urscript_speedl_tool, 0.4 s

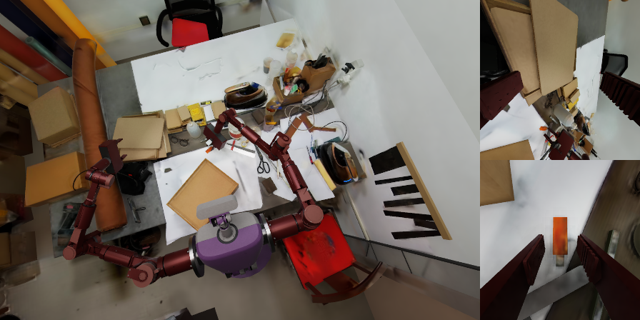R -203 1373 412, -35 88 -32, -68 0 74, 37. L -676 1150 338, -3 76 65, 1 -65 76, 92. Camera 1417, 0 97 23, 100 0 0

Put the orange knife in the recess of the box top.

speedl(in_tool([0.004, -0.002, 0.027, 0.00, 0.00, 0.00]), a=5) # right
rq_move(150) # right
speedl(in_tool([0.000, 0.000, 0.000, 0.00, 0.00, 0.00]), a=5) # left
rq_move(0) # left
